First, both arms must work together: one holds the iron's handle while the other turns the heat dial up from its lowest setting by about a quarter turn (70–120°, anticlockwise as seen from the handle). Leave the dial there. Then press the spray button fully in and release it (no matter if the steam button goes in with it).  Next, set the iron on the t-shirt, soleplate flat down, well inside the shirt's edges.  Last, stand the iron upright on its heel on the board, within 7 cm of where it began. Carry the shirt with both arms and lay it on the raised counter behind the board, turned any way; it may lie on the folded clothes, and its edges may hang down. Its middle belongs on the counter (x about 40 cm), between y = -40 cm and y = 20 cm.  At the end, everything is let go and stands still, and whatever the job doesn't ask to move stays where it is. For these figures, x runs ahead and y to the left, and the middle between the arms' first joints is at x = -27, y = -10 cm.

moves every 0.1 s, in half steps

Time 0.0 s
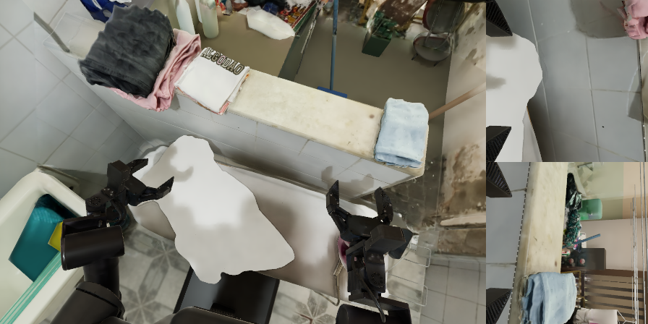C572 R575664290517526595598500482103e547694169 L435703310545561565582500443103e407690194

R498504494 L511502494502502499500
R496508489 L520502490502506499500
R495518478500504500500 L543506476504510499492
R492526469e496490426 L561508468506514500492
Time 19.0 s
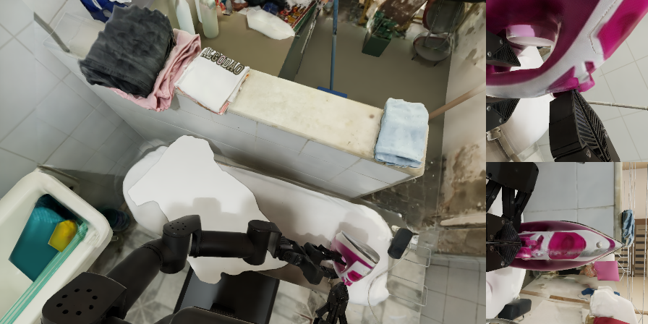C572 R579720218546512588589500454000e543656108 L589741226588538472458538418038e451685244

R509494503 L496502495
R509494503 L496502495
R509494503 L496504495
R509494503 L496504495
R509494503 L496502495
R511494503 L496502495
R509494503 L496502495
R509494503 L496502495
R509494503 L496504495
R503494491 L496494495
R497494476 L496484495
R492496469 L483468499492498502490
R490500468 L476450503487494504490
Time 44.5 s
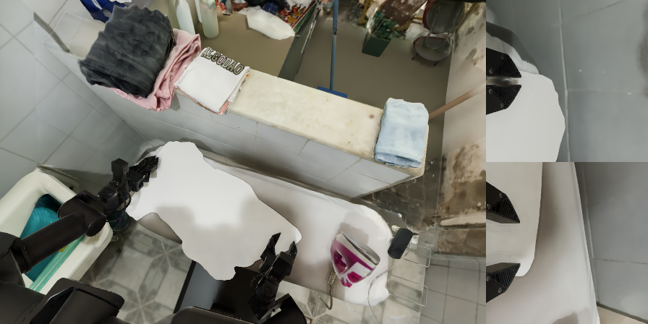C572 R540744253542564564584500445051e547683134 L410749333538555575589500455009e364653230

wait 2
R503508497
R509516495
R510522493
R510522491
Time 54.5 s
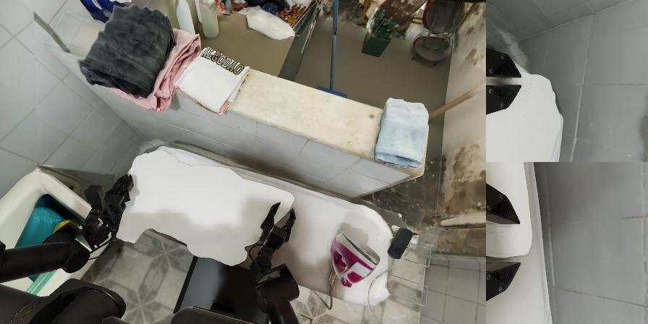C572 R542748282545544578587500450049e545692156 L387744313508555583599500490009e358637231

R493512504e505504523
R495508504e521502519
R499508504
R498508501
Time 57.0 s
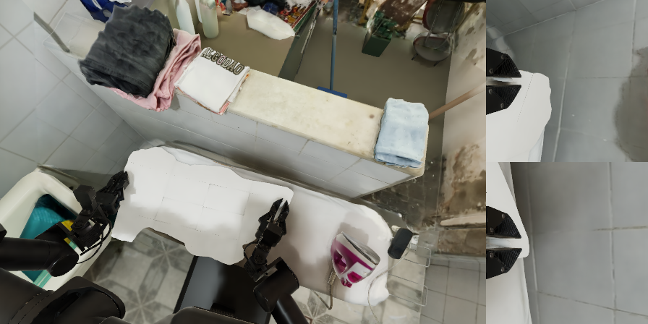C572 R537732286544540580588500452012e554692161 L387730313513549586599499485009e361627243

R476398524515492500490 L483418485509498501492
R481396525516494497490 L481414485511496501492
R479394527518494497490 L481414487510496499492
R479394526516494497490 L478412490512496498492
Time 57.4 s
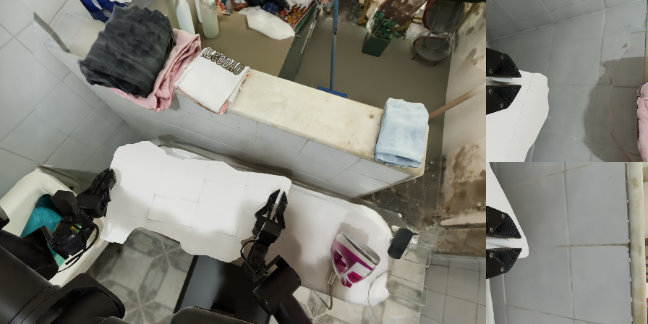C572 R532712290540531586590503457012e556691164 L383712310511541590599499489009e365618252

R481392525516494497490 L479408492512496498492e501452497
R481390527516496499490 L477408493512494498492e491444480
R483392526516496499490e490504528 L477398499516492497492
R491390526516494499490 L486394502516494499492
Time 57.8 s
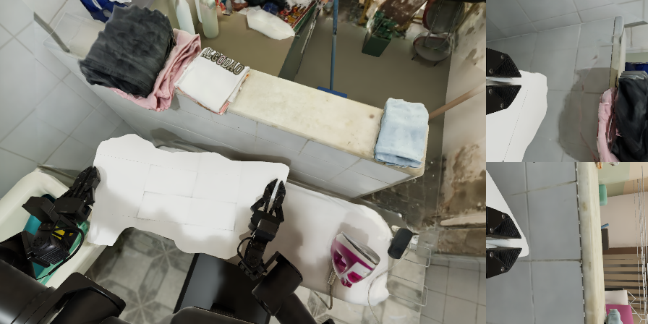C572 R528691295536522590592506461011e556692169 L380694307508534594600498492009e365608249

R503390522516496499490 L495394504516494499492
R514388523516496499490 L504392505516494499492
R519388521515496500490 L510392505516494497492
R524386522516498497490 L512394505516494497492
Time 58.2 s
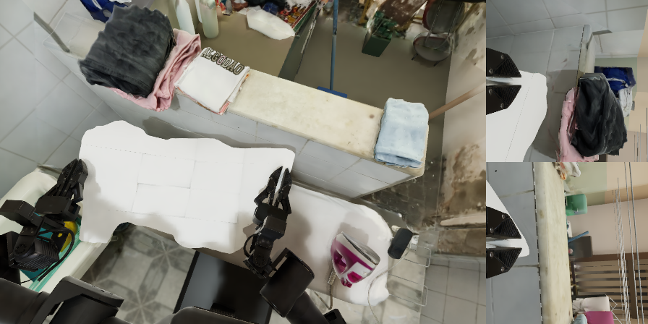C572 R529671299533514593594508466011e558691176 L381673307505525597600497495009e366594244

R523386520516498499490 L511396503515494500492
R523388520513498500490 L514396504513496500492e522420457
R527386519513500500490 L517394507511496501492e531416459
R531382520513502500490 L516392512508496500492
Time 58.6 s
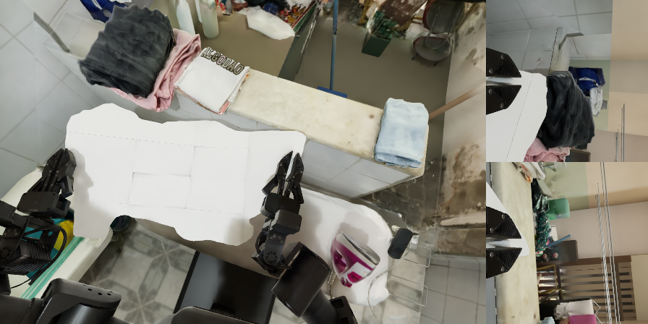C572 R533651303531507595594509468011e558690187 L385653308503517598600497497009e372579237

R533386519508502500490 L522394516
R533386517508502500490 L522400516505498503492
R535386516509502501490e505466589 L521400514505498503492e586408454
R527412512509502501490e518466570 L516424512e574428454
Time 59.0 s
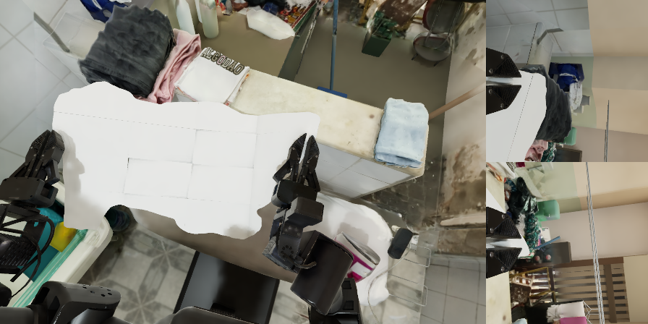C572 R538631307530505595595510469011e556686203 L389635311503515599600497498009e386561230

R526432509508504500490 L514442506
R512470505 L511468503
R509484501 L506486500e500498485
R504496501 Le489504491
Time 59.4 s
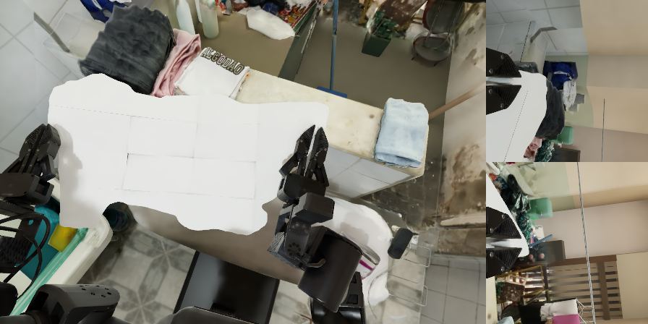C572 R539626307531503595594511469011e557683208 L391630312503515599600497498009e393555225

R504496499 L496496501e491504497
R504496499 L496498501e492504502
R504496499 L496498501e492504502
R502496499
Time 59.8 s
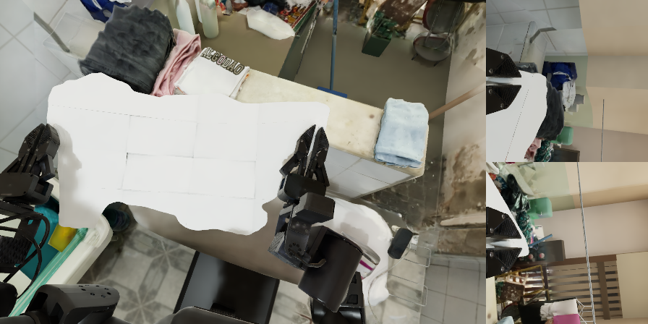C572 R540626307531503595594511468011e557683208 L391629312502515599600497498009e393555224

Le492506502
Le490506503
Le490506503
Le490506503
Le490506503
Le490506503
Le490506503
R513498500 L514498504e494502495
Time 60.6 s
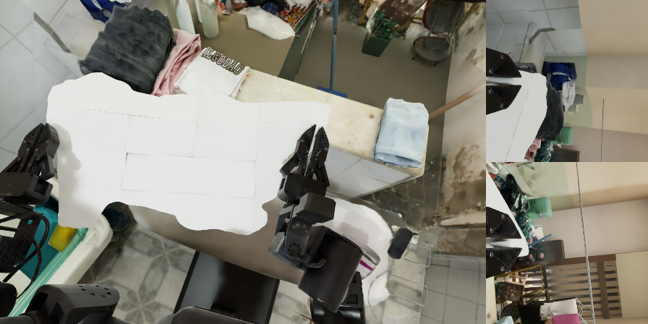C572 R540625307532502595594511468011e558683208 L391629312502515599600498498009e393555224

R526494502 L525494507502502499492e497500484
R547490504497502499490 L548486514
R563486505e551480501 L560484519499502498492
R556488505500504500490e553478496 L559488515e511490461
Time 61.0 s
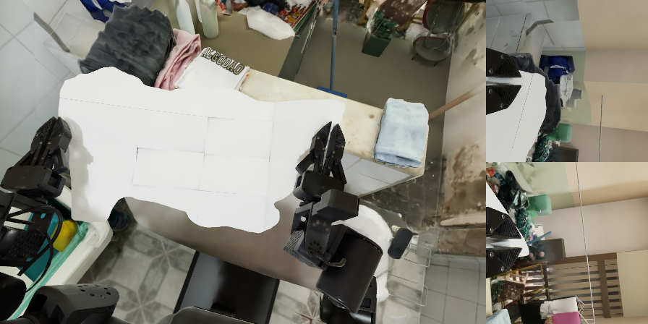C572 R549623308532503595594511468011e563681208 L399628315503516599600497498009e395553222

R558488505499506498490 L561486514500506500492e498494453
R561488506 L567472521504506499492
R567486506498504501490 L569478520
R567486506 L572482517e498500473
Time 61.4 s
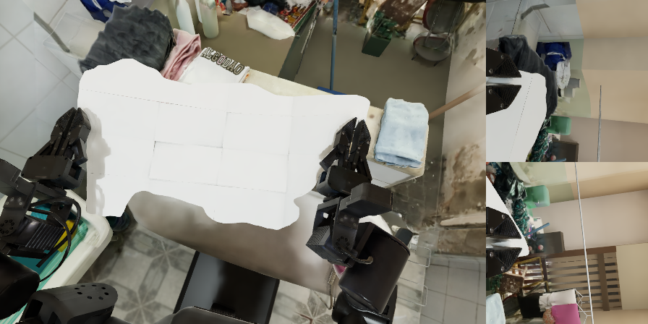C572 R561620309534504594593511466011e571677207 L411625319504516599600498496009e397552218

R567484506500504500490e543478491 L573486519498506501492e475510462
R567486506499506498490e543478489 L574472521501508497492
R565488507 L573472519501506497492
R567486506498504501490 L577478518502506499492e477512507
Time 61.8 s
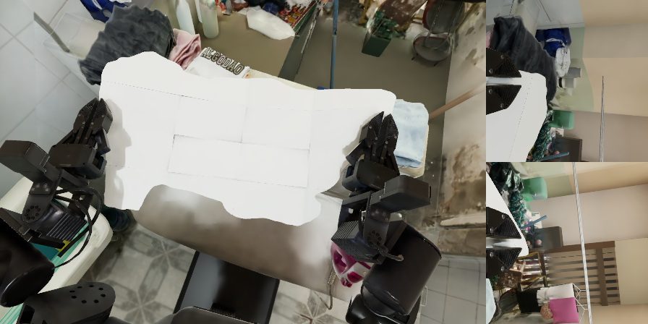C572 R574617310536504593592510463011e578673205 L425621323506517598600498494009e394553214

R568488504 L574478516502506499492
R565486507498504501490 L572482521499506498492
R567488506 L574484523499506498492
R561486508497502499490 L569486520500506500492e480516538
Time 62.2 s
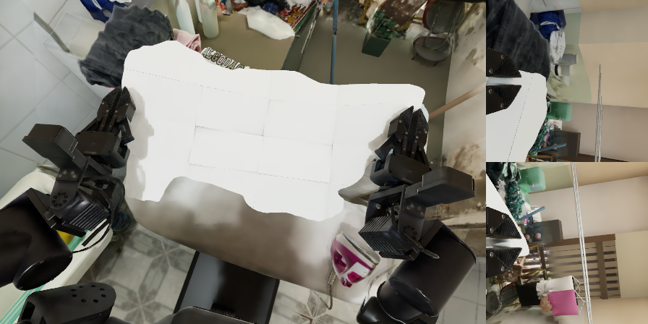C572 R587614312538505592592510461011e583670204 L438618327509517598600498492009e392555220

R557492514496504499490 L564492530498506501492e474522544
R553494521496506501490 L560488544497508499492
R542496520 L551492541497506499492
R531498526498504501490 L540498548497506499492
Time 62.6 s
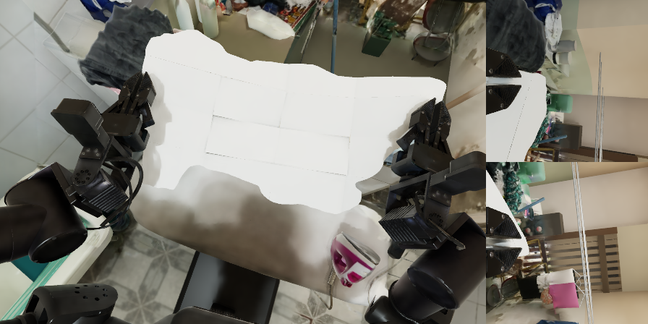C572 R597612316542507591590510458011e586666205 L449616336513518597599498488009e390557228

R527504533496506501490 L535506558496506501492e495520556
R522506535494504502490 L531506559496506501492e494522554
R520504536496504501490 L531504559496506499492
R522504537496504499490 L531506564496504499492
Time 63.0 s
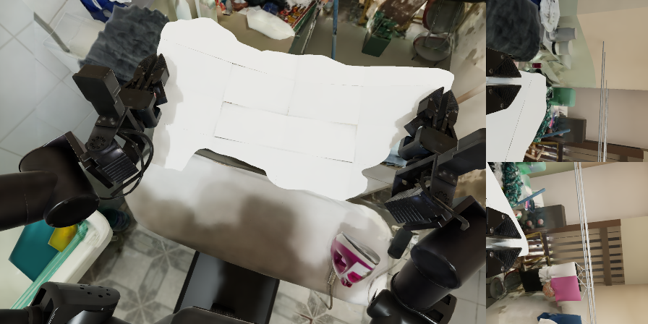C572 R603613322545509589588510454011e586662209 L455616348516521596599498484009e391560238

R518506538494504500490 L530506562496504501492
R520504538496504501490e491484530 L530510562496506501492
R520504538496504501490e488486529 L531508564496506501492e511522549
R520508536494504502490 L527508561496504501492e510522545
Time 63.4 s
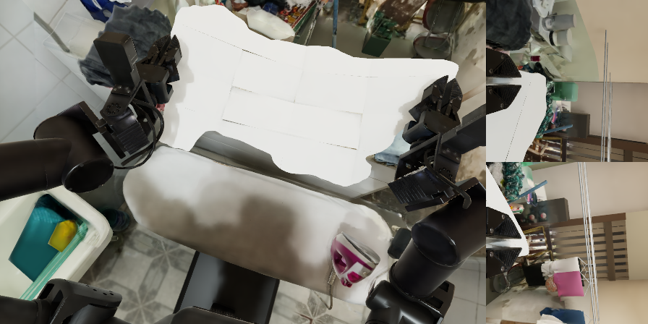C572 R607614330549512587586509450011e585659215 L461616361520523595598498480009e395563247

R520504536496504501490 L528506562496506499492
R520504538496504501490 L529508564494506502492
R520506538496504501490 L528506562
R520506538496504501490 L530508562496504501492
